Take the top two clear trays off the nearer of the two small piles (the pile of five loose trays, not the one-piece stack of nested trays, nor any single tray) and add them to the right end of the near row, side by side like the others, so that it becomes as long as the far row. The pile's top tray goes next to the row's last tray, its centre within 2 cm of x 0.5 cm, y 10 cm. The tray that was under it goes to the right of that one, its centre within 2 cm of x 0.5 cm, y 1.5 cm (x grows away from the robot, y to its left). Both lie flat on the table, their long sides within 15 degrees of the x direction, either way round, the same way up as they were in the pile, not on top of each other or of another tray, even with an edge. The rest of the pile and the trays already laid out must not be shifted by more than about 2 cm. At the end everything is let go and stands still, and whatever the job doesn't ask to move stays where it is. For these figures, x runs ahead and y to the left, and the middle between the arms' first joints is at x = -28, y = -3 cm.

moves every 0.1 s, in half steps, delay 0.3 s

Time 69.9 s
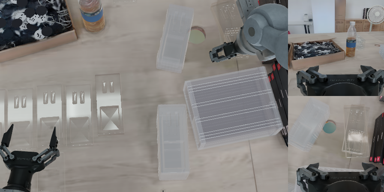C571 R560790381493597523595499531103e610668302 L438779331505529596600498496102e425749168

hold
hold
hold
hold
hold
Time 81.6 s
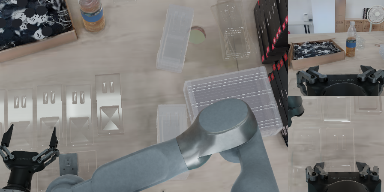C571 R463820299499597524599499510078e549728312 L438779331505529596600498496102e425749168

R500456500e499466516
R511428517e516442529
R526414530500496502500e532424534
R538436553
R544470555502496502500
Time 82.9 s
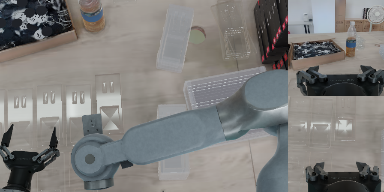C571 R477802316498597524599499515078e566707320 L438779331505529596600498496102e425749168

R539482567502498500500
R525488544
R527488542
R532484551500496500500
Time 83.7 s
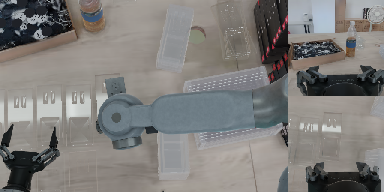C571 R490796336496597523598499519078e581699318 L438779331505529596600498496102e425749168

R547484568
R529490542
R531492540500498500500
R539492547
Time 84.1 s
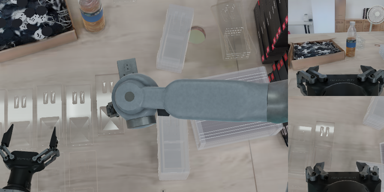C571 R496794346496597523598499521078e587696317 L438779331505529596600498496102e425749168

R555490564502500500500
R535494539e523500490
R537498537500498498500
R543500541
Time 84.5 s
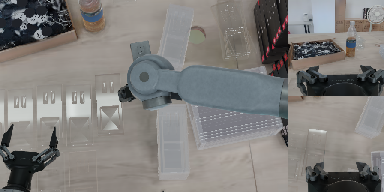C571 R502792353495597523597499523078e591694315 L438779331505529596600498496102e425749168

R560498557500500500500
R539498535
R542500533502500500500
R549502538500496500500
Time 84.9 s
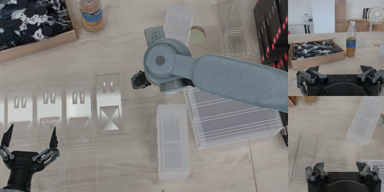C571 R510791362495597523597499525078e596693313 L438779331505529596600498496102e425749168

R567504549e519474491
R544502533e506466498
R546502532502498496500
R553506536
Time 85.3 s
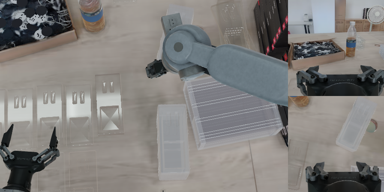C571 R520791370493597523596500527078e601692311 L438779331505529596600498496102e425749168

R569510543500498500500
R546508528e494446502
R554504530500500496505e488444505
R553504536500496496505
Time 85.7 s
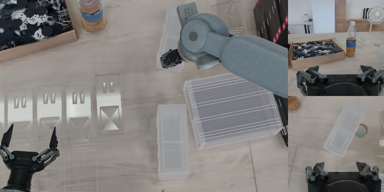C571 R527792377494597523596499529078e602688310 L438779331505529596600498496102e425749168

R573506546
R548504530
R546504528500498498500e482468505
R542506527e477468506
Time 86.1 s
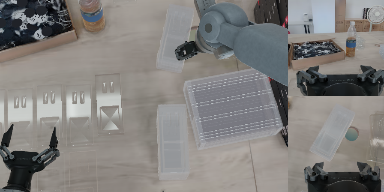C571 R538794384492597523595500531082e600677310 L438779331505529596600498496102e425749168

R556502534
R542502527502500496500
R531504518
R525504514e477480506
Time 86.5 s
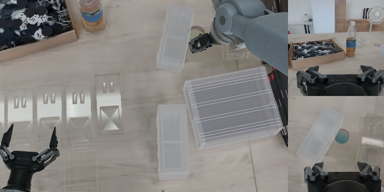C571 R546795390492597522595500532083e597672311 L438779331505529596600498496102e425749168

R521502512500498500500e471474508
R521500514
R521500512
R517502509e475484506
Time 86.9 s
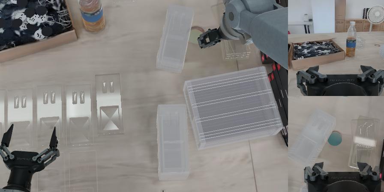C571 R551795393492597523594500533083e595670312 L438779331505529596600498496102e425749168

R516504507e469480510
R519502509
R514500507
R506500502e492496501
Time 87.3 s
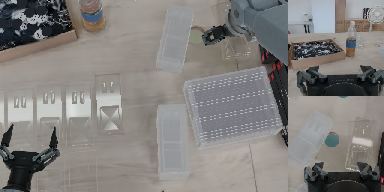C571 R554795395492597523594500533083e591667313 L438779331505529596600498496102e425749168

Re492496503
hold
hold
hold
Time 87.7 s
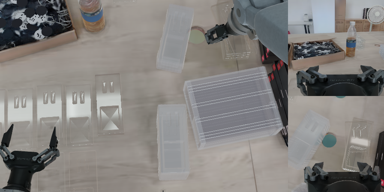C571 R556795396492597523594500533083e589665314 L438779331505529596600498496102e425749168

R511506513
R520510528
R533520543e464526519
R536526549e456534523
R535520543
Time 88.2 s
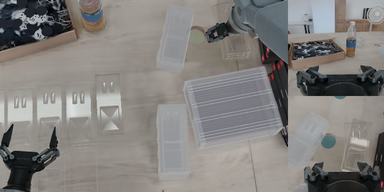C571 R557796398492597523594500534083e587666314 L438779331505529596600498496102e425749168

R530524532
R520526526500498498500
R517528517e471530512
R513520515e471524510
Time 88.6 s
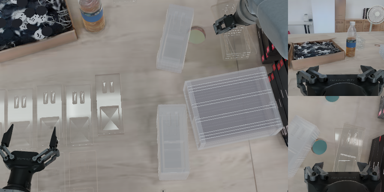C571 R562800406492597523594500534083e581672318 L438779331505529596600498496102e425749168

R511512511
R508512507
R502516500
R500518498
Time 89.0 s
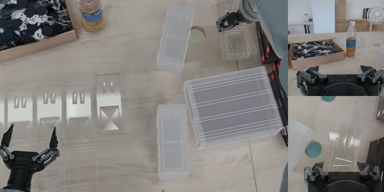C571 R565804410492597523594499535083e577678320 L438779331505529596600498496102e425749168

R500518500e484510505
R500516500e482510505
R504514498
R502508498500500500462
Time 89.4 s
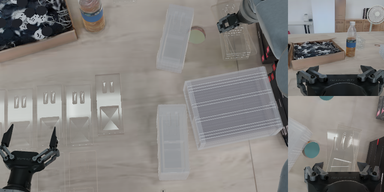C571 R565807410492597523594499534083e576681320 L438779331505529596600498496102e425749168

R500502500500500500462
R500502500500500500472
R500502500500500500480
R500502498498500500480
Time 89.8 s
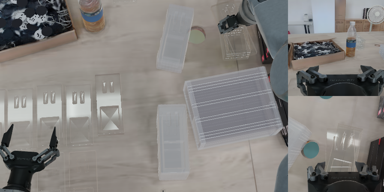C571 R566809410493597523594499534074e575682321 L438779331505529596600498496102e425749168

R498502498498500500480
R500500500
hold
hold
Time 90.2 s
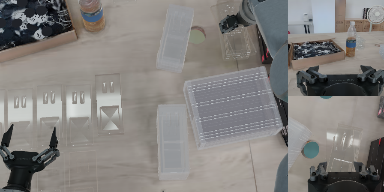C571 R566809410493597523594499534065e574682321 L438779331505529596600498496102e425749168

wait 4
R500478500
R500456500
R484426493
R471412480502502500490
R450434468500506502490
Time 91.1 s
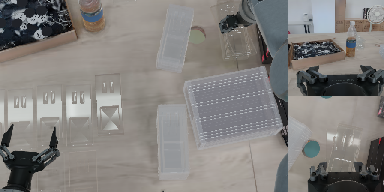C571 R565807410493597522594499535065e574679320 L438779331505529596600498496102e425749168

R441464459500506502490
R437482451498506502490
R433486453500506502490
R433490455500504500490
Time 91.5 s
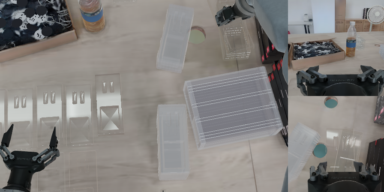C571 R560793406494597523595498531065e576665318 L438779331505529596600498496102e425749168

R433494451498504500490
R456494473e515494493
R458494473500502502490e527500494
R449494464500508504490
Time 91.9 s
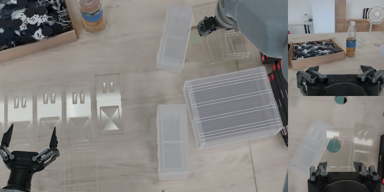C571 R548791397495597523597499526065e574658316 L438779331505529596600498496102e425749168

R431494453500506502490
R456494473e520506498
R458494471500502500490e532516498
R449494464500508504490
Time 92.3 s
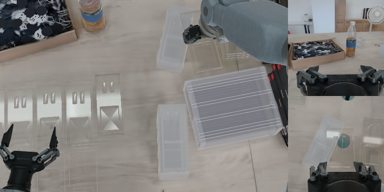C571 R538790391496597523598499522065e576656315 L438779331505529596600498496102e425749168

R427494452498504504490
R458494471e520520501
R460494473500502500490e532532502
R451500460500508502490
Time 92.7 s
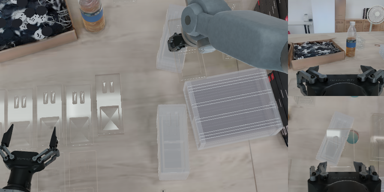C571 R529789384497597524598499518065e578657315 L438779331505529596600498496102e425749168

R432498445500506504490
R461498465e518530503
R467498465500502500490e528542504
R457504453498508502490
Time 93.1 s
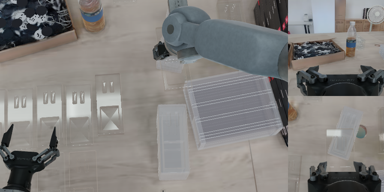C571 R520788377498597524599499515065e580660315 L438779331505529596600498496102e425749168

R441504437498506504490
R465502463e514540505
R469506458e518546505
R466508447
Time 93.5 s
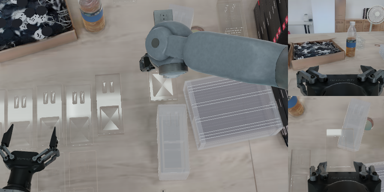C571 R512788369499597524599498511065e582665316 L438779331505529596600498496102e425749168

R453508432
R471504458e510546505
R475506456e518564503
R472514442
